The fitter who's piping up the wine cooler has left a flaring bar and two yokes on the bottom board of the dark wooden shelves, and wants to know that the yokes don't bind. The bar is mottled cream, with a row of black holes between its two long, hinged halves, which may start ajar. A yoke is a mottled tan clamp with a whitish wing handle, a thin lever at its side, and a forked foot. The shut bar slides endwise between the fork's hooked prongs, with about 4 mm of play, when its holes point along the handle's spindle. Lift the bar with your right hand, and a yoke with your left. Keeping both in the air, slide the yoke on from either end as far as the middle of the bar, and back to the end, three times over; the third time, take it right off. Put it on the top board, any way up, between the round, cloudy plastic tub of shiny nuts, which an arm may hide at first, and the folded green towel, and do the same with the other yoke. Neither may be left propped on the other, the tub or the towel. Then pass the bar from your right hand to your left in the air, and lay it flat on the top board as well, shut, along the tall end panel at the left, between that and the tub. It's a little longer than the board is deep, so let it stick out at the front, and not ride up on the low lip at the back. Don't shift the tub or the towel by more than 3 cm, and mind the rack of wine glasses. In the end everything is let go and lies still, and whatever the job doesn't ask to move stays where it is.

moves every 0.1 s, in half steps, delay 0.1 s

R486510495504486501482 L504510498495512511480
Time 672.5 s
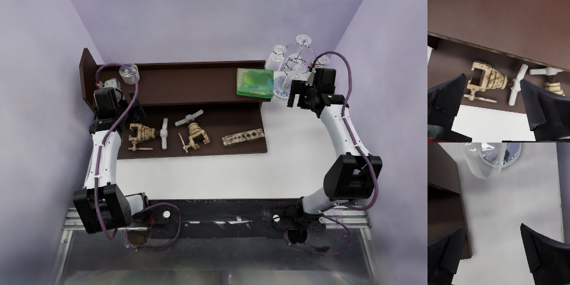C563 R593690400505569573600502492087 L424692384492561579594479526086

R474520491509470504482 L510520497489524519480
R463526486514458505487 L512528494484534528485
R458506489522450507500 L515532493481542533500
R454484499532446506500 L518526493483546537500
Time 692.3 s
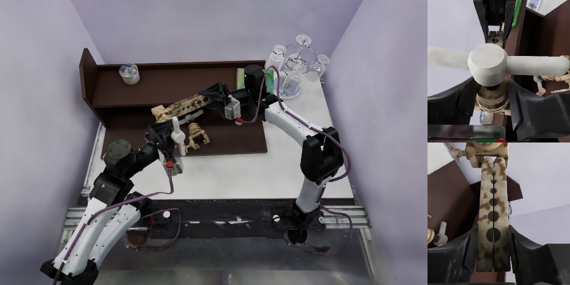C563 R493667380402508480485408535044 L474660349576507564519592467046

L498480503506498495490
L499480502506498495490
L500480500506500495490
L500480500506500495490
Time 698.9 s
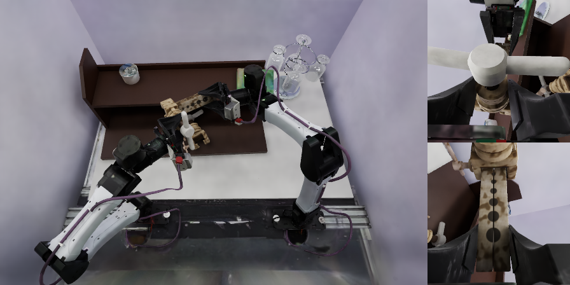C563 R493666380402508480485407534044 L482657353578501562521593472046

L501478498508500493490
L500476500508500493490
L497476500508500493490
L497476500509498494490
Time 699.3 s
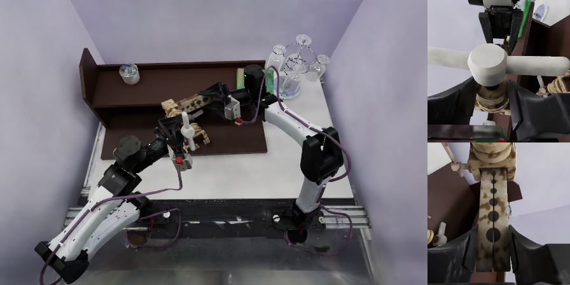C563 R493666380402508480485408535044 L482658352579501562522593471046

L508474503510502493490
L517472507510506493490
L531472518510504493490
L544474527509504491490
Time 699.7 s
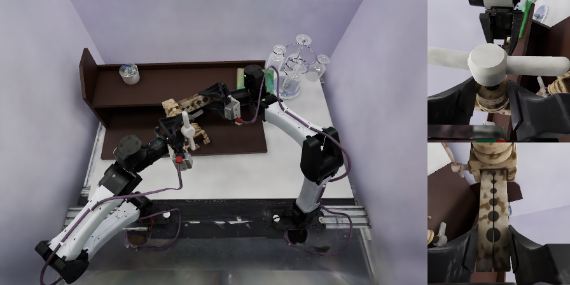C563 R493666380402508480485408535044 L483658353579501561522593471046

L555474533510502493490
L556470536510498493490
L553468536510496493490
R500496503 L550464537509496491490
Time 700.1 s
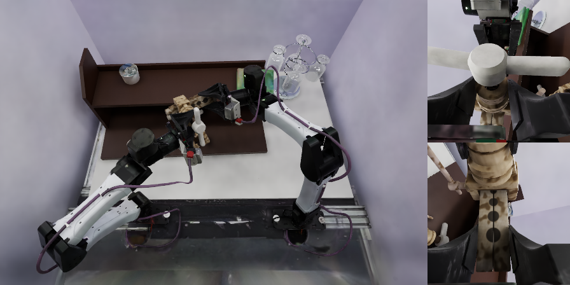C563 R493667380403509479484408536044 L492659358581501559521593470046

R499494504 L540464537508492493490
R499494504 L533462536508490493490
R500494503 L505462524506488495490
R499494502 L482462511506486495490
